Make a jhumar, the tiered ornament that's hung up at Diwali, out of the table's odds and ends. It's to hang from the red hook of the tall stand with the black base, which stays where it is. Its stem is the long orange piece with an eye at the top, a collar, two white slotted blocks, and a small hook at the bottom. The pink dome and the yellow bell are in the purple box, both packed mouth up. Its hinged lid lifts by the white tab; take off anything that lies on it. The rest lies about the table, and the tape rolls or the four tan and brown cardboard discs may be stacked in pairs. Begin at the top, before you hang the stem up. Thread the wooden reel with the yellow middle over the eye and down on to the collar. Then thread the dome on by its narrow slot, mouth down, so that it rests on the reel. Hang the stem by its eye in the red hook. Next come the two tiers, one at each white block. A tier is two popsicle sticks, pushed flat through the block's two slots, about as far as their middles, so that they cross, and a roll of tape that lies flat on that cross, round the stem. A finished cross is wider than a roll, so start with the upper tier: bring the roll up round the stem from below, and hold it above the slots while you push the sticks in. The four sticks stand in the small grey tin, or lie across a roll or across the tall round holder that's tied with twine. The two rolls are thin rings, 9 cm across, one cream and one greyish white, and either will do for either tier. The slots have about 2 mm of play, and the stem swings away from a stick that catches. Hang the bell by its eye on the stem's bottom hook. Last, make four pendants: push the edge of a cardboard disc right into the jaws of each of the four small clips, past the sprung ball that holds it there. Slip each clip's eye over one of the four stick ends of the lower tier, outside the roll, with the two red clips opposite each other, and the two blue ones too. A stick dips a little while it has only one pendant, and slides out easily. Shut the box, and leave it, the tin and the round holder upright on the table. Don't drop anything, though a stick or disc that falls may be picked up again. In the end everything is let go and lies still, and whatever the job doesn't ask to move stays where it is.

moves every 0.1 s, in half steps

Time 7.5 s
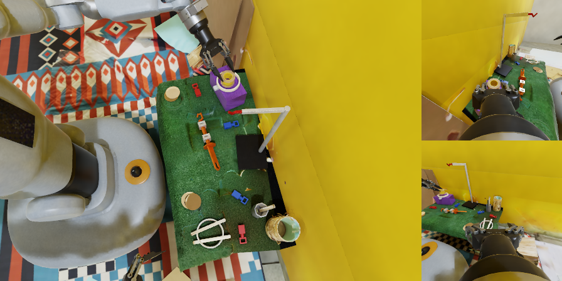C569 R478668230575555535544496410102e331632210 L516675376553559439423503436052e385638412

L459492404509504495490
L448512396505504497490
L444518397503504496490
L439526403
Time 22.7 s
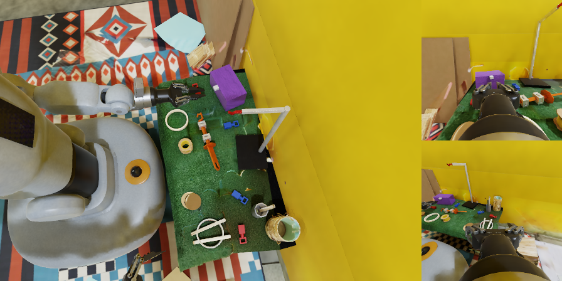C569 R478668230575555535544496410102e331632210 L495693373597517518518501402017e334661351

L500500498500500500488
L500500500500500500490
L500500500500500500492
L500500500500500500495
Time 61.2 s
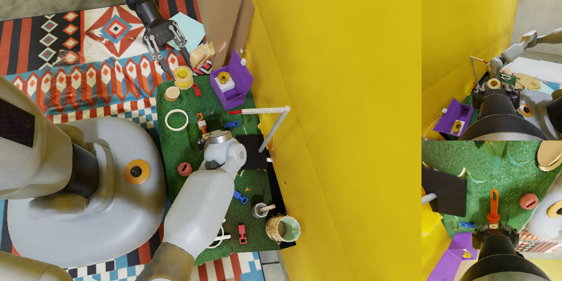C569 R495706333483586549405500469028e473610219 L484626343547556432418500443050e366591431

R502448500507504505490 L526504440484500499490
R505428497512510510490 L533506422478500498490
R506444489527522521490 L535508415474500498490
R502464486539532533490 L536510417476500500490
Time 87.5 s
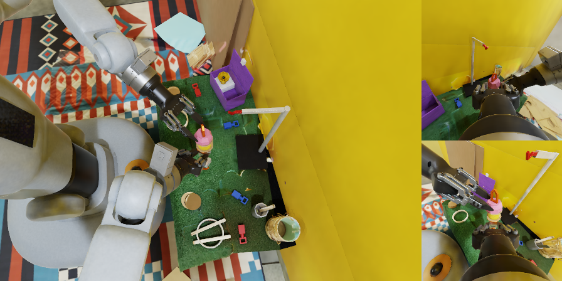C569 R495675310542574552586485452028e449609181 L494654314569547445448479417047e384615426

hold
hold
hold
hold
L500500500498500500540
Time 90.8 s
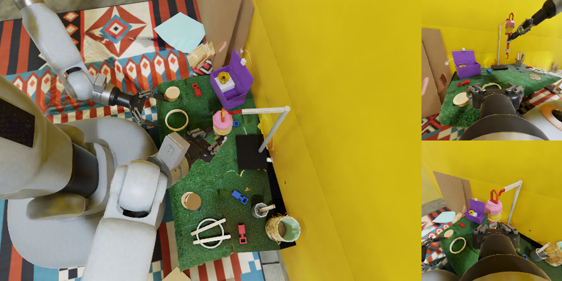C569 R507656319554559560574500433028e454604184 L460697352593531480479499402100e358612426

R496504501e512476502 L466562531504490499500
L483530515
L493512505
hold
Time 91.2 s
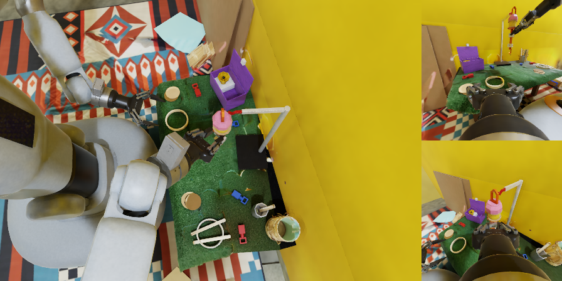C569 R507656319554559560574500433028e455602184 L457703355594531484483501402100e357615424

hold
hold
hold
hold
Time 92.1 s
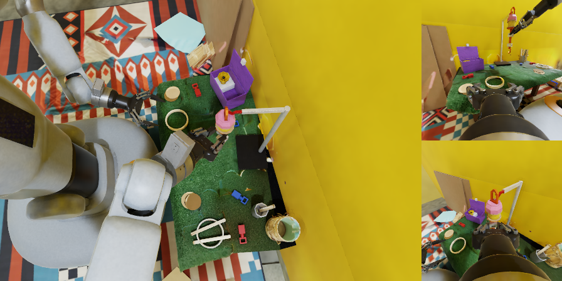C569 R509655319552560560575501434028e456600185 L457703355594531484483501402100e357616424

R516500501
R514502500e511484506
R512504500e511482506
R512506498
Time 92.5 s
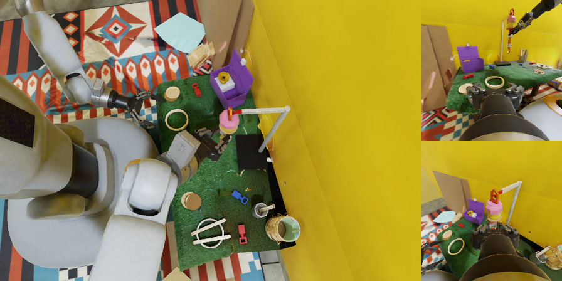C569 R511656319552560560575501434028e457598185 L457703355594531484483501402100e357616424

R508510499
R506512501
R502512500
R500508500
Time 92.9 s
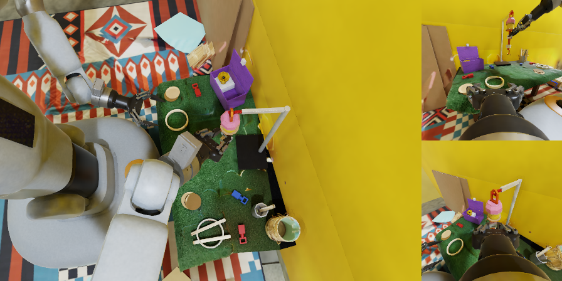C569 R512658319553560560575501434028e457598186 L457703355594531484483501402100e357616424

R502504500
hold
hold
hold
hold
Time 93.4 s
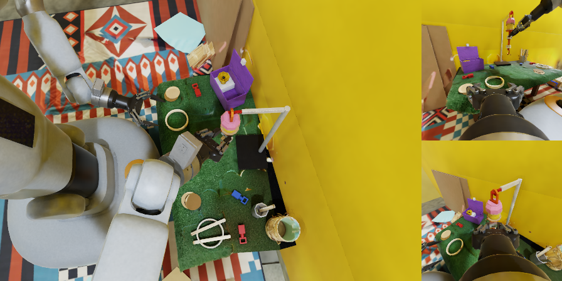C569 R512658319553560560575500434028e457598186 L457703355594531484483501402100e357616424

R500500500498500500523
R500500500498500500523
R500500498500500500518
R500502498500500500505
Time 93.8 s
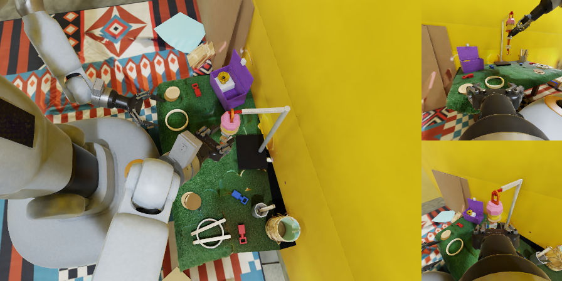C569 R512658320553560560575500434049e458598186 L457703355594531484483501402100e357616424

hold
hold
hold
hold
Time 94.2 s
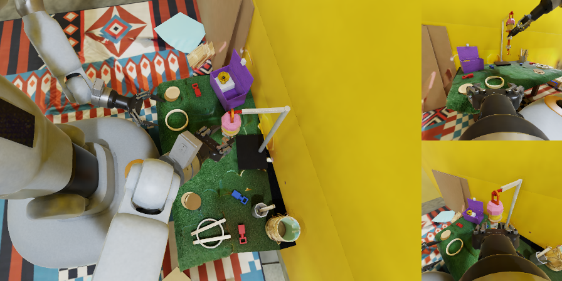C569 R512658320553560560575500434049e457598185 L457703355594531484483501402100e357616424

hold
R487486484
R473470469
R467458464
R469456464
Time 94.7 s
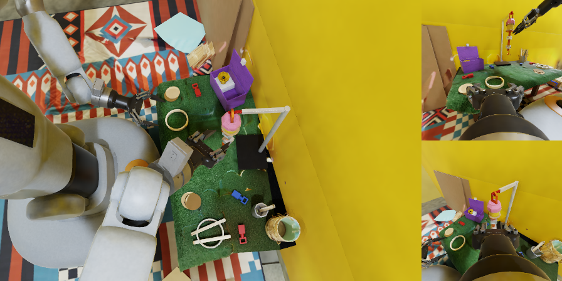C569 R507653313552560560575500434049e453595180 L457703355594531484483501402100e357616424

R481472479
R495488495
R498496502
hold
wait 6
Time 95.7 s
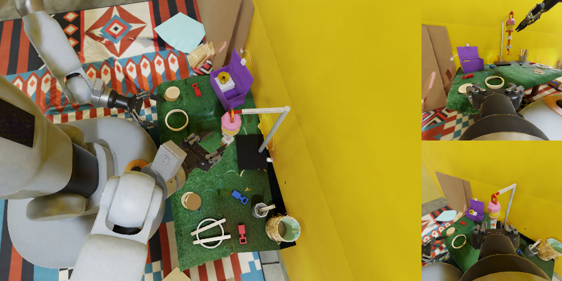C569 R506650312553560560575500434049e450594177 L457703355594531484483501402100e357616424

R501498494500494488468
R500498488500486476468
R492508476498476461478
R489510470498470449494
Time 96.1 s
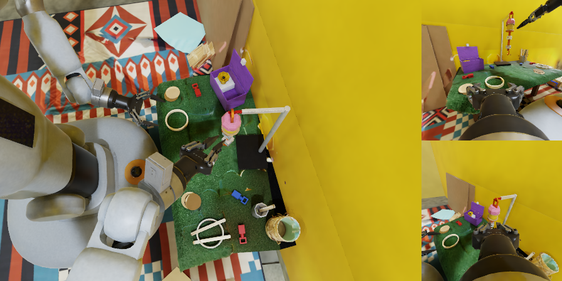C569 R507647310558544568581479445019e443593172 L457703355594531484483501402100e357616424

R484518461496468449500
R489520460496470449500
R499522459488470449500
R502526462478470450500
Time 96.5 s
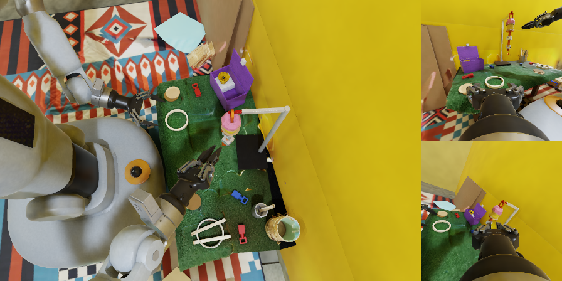C569 R505647304553525581576443467018e433592166 L457703355594531484483501402100e357616424

R512518464472472451500e472500487
R516518464465472454500e478498488
R520510467466474452500
R522508467466474452500
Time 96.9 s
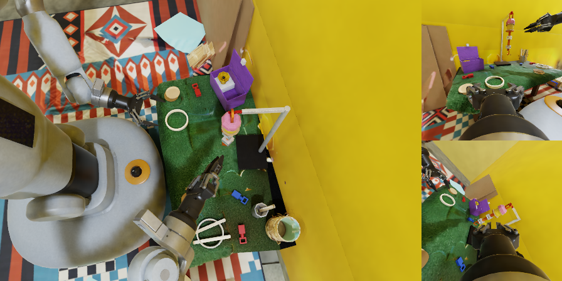C569 R506650298544527585553415499018e429590164 L457703355594531484483501402100e357616424

R521508469466474452500
R523506469464476449500
R525508470464478449500
R525506472464480447500
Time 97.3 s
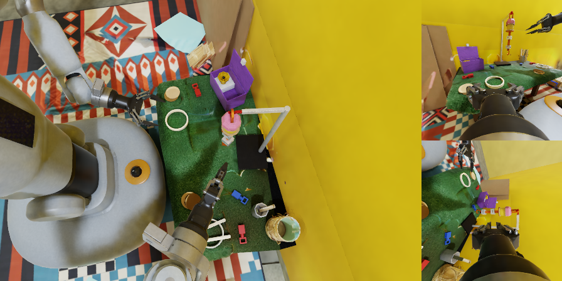C569 R510651292540534585514406531018e428589163 L457703355594531484483501402100e357616424

R527508472464480447500
R527506474466480448500
R527506472466480448500e492506497
R527508472464482447500e490508496
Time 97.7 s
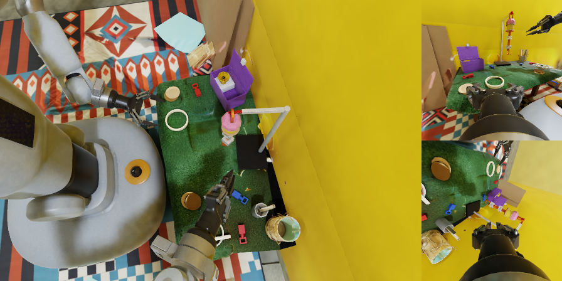C569 R515653287542540582471420553018e428588163 L457703355594531484483501402100e357616424

R527512472466476452500
R526512476467470454500
R535512473469466454500
R535512475468462458500
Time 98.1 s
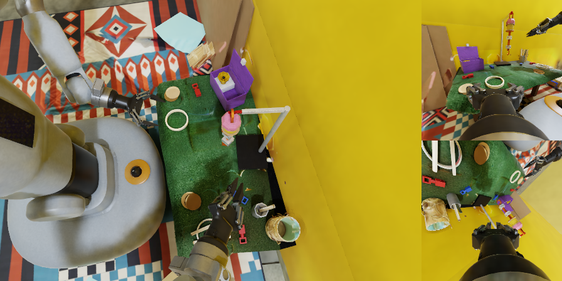C569 R520655283537545581434451557018e430589164 L457703355594531484483501402100e357616424

R539514472466464458500
R539510474466464458500
R537512474466462462500
R541512474464460463500
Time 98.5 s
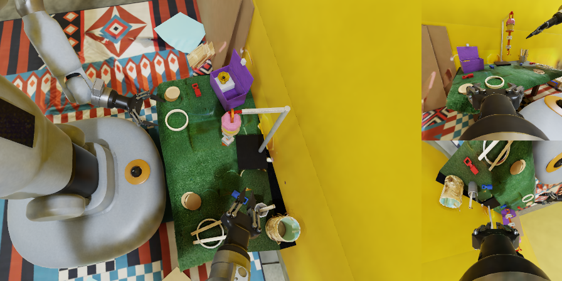C569 R526658277528556578409488541018e437588168 L457703355594531484483501402100e357616424

R545514475455460476500
R547514475449462487500e575494549
R554508479448462493500e589486564
R556508481448464495500
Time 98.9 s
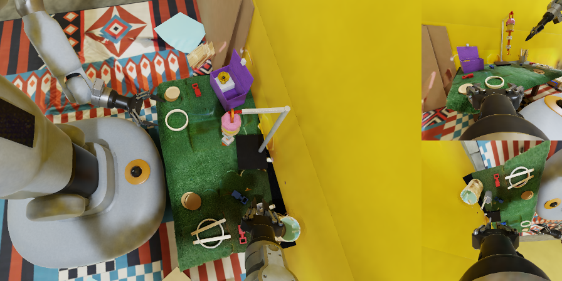C569 R533663272512580558401506511018e451585178 L457703355594531484483501402100e357616424

R558508481446464495500
R552512478444464497500
R550520480448468497500
R545530483452470496500
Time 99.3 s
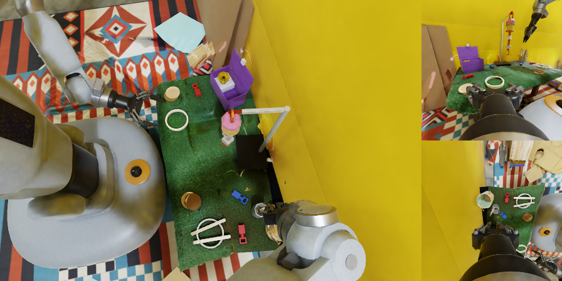C569 R542666268502597526402507482018e467577197 L457703355594531484483501402100e357616424

R528538490472484497500e539466571
R510538502492496501500e518476537
R509524485
R506510491
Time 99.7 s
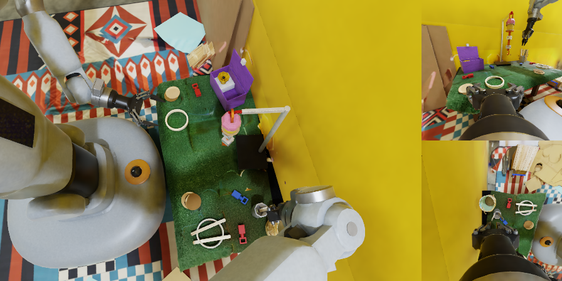C569 R544672268501598518403505477018e472573205 L457703355594531484483501402100e357616424

R504502499
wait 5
L521510493
L538518488
L538512490
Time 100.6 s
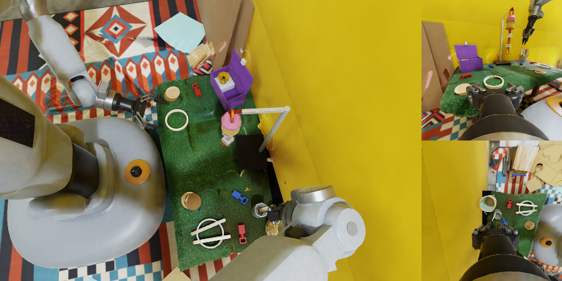C569 R545672268501598518403506477018e472573205 L461705353593531483483500402100e358619423

L531508495
L527508496
L525508496
L523506498e491516490
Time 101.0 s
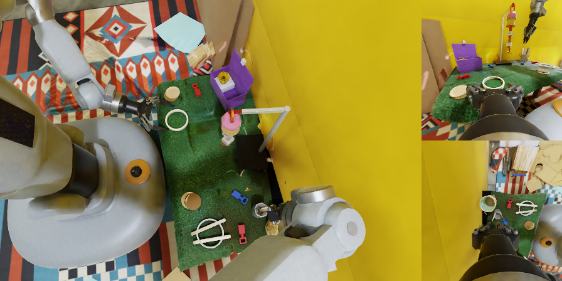C569 R545672268501598518403506477018e472573205 L465707352594531483482500402100e360623421

L516504499e489512490
L512504502
L512504500
L514502500
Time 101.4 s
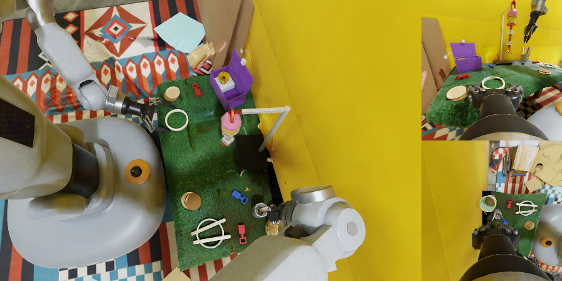C569 R545672268501598518403506477018e472573205 L468708351594531484483500402100e359625420

L516502501
L512502500
L508500501
L504500503
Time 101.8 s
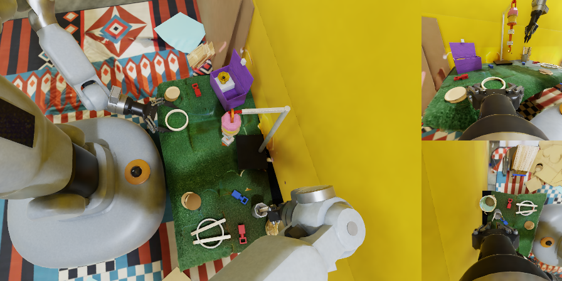C569 R545672268501598518403506477018e472573205 L469709351594531484483500402100e359626420

L504500503
hold
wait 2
L502498500500500500492
L500500500500500500492
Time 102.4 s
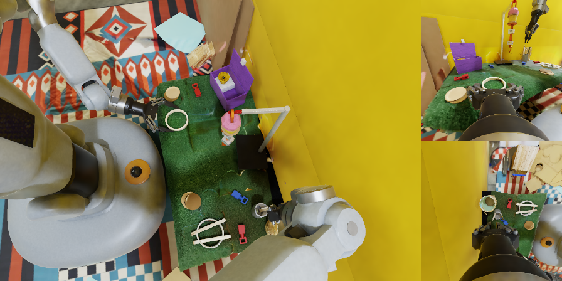C569 R545672268501598518403506477018e472573205 L470709352594531484483501402098e359626420

L500500500500502500484
L500498498500502500484
L500500502500500500486
L500500502500500500489
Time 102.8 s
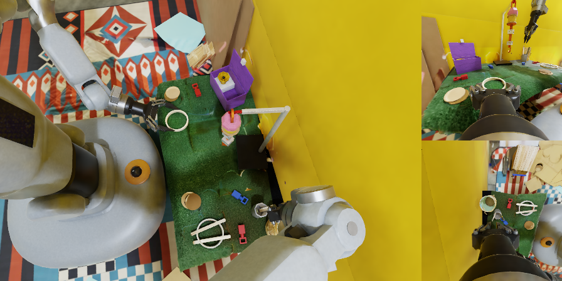C569 R545672268501598518403506477018e472573205 L470709351593531483482500402088e359626420

L500500502500500500492
L500500502500500500492
hold
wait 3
R504520503
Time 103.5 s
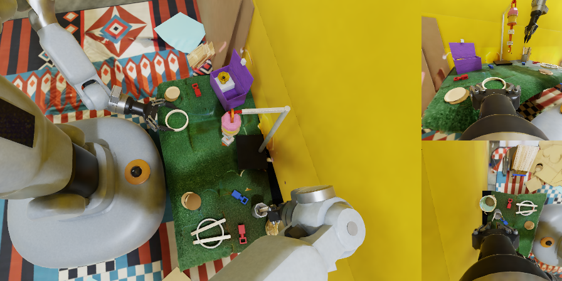C569 R545672268502598518403506477018e472574206 L470709351594531483482500402088e359626420

R509540506
R504534503
R500526502e506498515
R503526505e506496515
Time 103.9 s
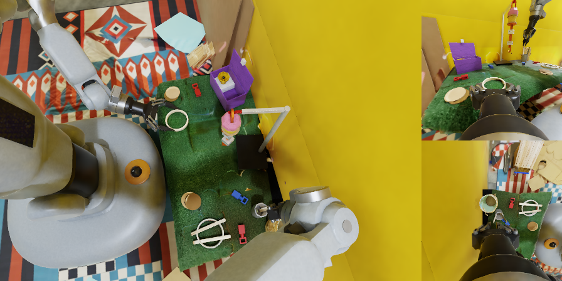C569 R546679269502598519403506477018e474575208 L470709351594531483482500402088e359626420

R502518498
R492510497
R484508497
R481506495
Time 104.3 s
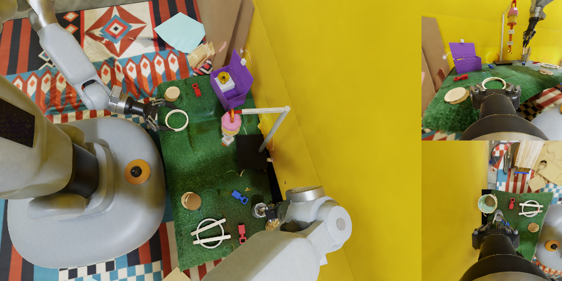C569 R545681269502598518403506477018e474575208 L470709351594531483482500402088e359626420

R483502495
R487498496
R487498496e495484493
R487498496e495482493
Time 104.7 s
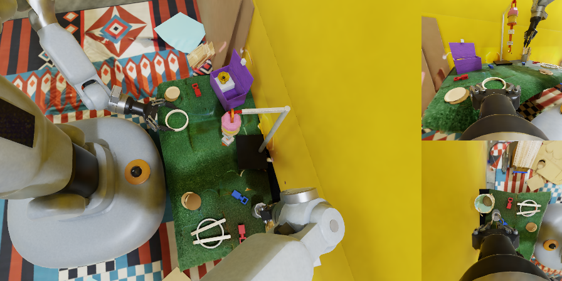C569 R542681269501598518403506477018e473574206 L470709351594531483482500402088e359626420

R487498492
R489498494
R494500497
hold
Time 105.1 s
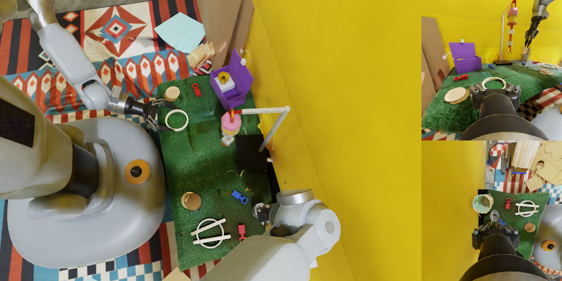C569 R540681268501598518403506477018e472573205 L470709351594531483482500402088e359626420

hold
hold
R498500500500502500495
R498500500500502500495
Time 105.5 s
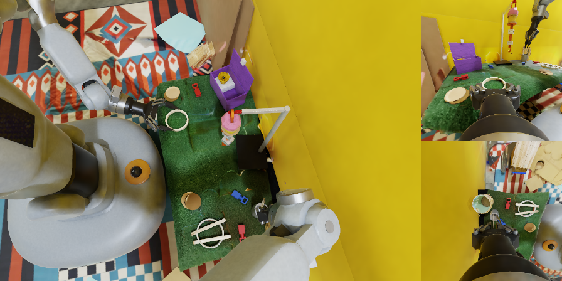C569 R540681268502598518403506477016e472573205 L470709351594531483482500402088e359626420

R500498500502500500493
R500498500502500500494
R500500500500500500495
R500500500500500500495
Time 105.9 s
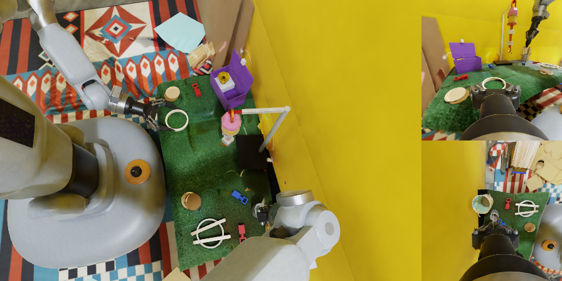C569 R540681268501598518403506477005e472573205 L470709351594531483482500402088e359626420

R500500500500500500495
hold
hold
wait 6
R500496500500500500517
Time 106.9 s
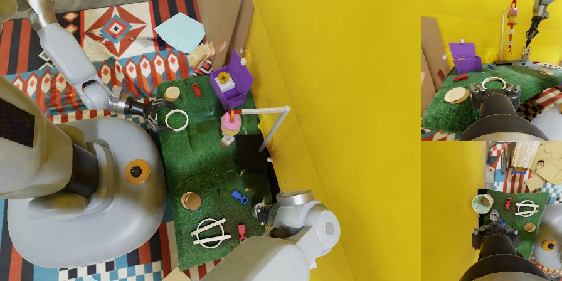C569 R540681268502598518403506477002e472573205 L470709351594531483482500402088e359626420

R500492498500500500517
R500492500500500500514
R500496500
R496498510500498502500
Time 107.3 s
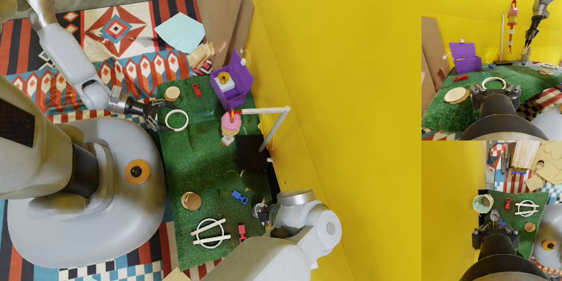C569 R540680268501598518403506477017e472572205 L470709351594531483482500402088e359626420

R495498519497496504500
R497498516
R498498514500498502500
R498500512499500504500
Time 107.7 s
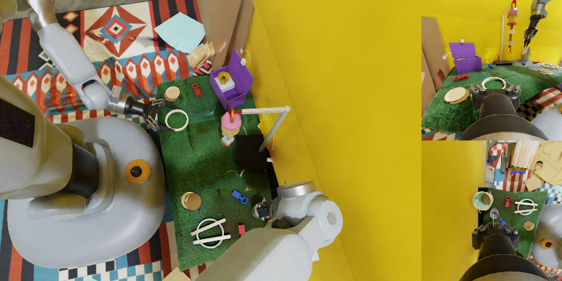C569 R540679271499598517403504475017e473572208 L470709351594531483482500402088e359626420

R497500516
R498500512500498502500
R497506506
R499512504
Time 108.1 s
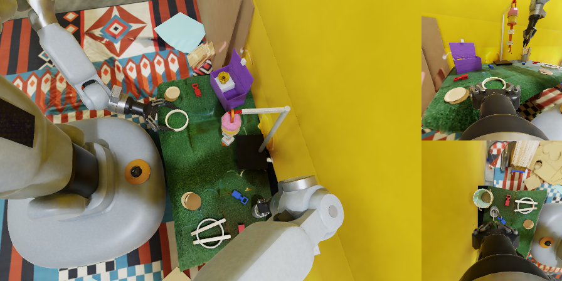C569 R539680273498599517403502475017e474572210 L470709351594531483482500402088e359626420

R497514506
R499510504
R500504502
hold
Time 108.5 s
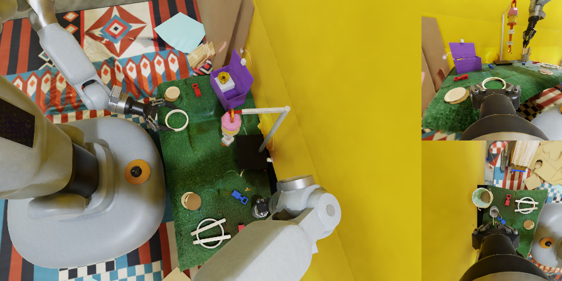C569 R539681273498599517403502475017e474573210 L470709351594531483482500402088e359626420

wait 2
R500500502500500500495
R500502502500500500495
R500502500500500500493
R500500500500500502495
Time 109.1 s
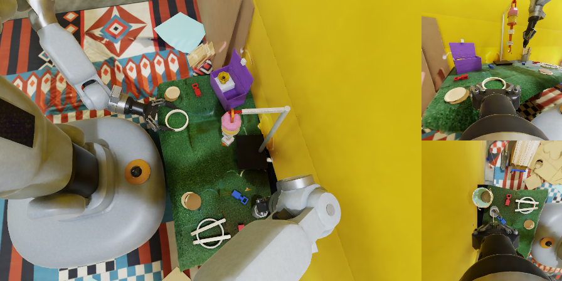C569 R539681273498599517403502475010e474573210 L470709351594531483482500402088e359626420

R500500500500500502495
R498500500500500500495
R498502500500500500495
hold
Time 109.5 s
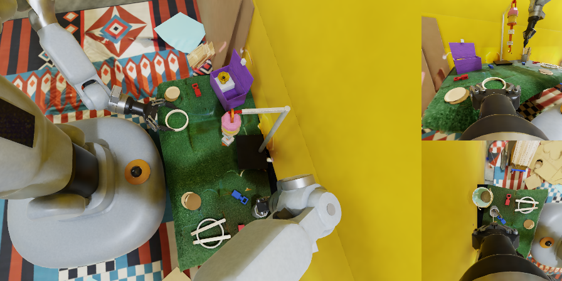C569 R539681273498598517403502475001e474573210 L470709351594531483482500402088e359626420

hold
hold
R500500498500500500506
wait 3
R500488502 L500486500
R497478504 L500474500
R499460506 L519456483500506500490
R498450510 L540446466500512500490
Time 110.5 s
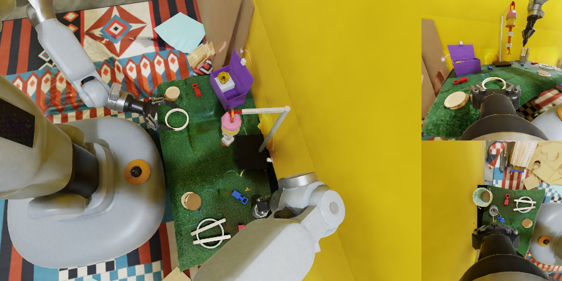C569 R539677274497599517403501475001e474571210 L472704350593532480479501402088e360624421

R500442512 L567448448498522498490
R498442512 L584460437498528498490
R498444512 L593466439501528496490e535532488
R498444512 L594466437501528496490e537540482
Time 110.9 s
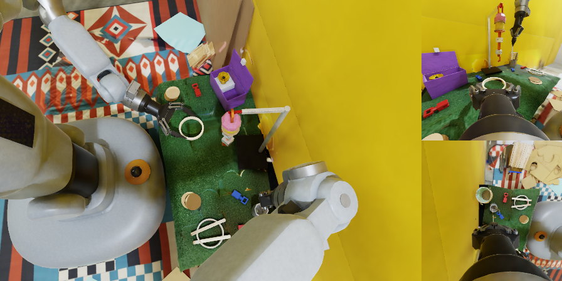C569 R538666276497599517403502475001e473566210 L487697336586532461459500409088e367626421

R498454510 L593468441500526498490
R499464508 L593468441500526498490
R497480506e497478506 L588474444501520496490
R499490504e499482508 L586480449501514496490
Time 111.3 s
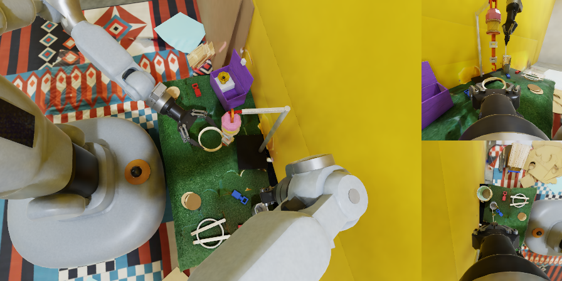C569 R538661277497598517403502475001e472562210 L504692323579531447444501417088e379634416

L575484454500508500490
L570484459e545542461
L541458474e518522479
L515432492
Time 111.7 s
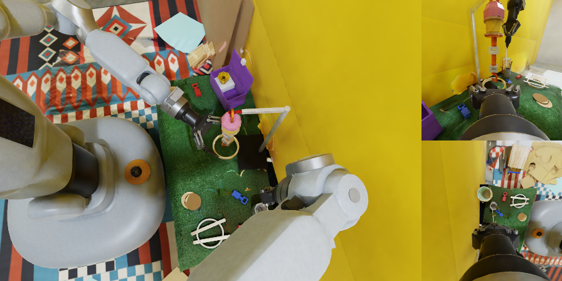C569 R538661277497599517403502475001e472561210 L515686317577532445442500419088e387639411

L502420498
L501416496
L501416496
Re501488508 L503418496
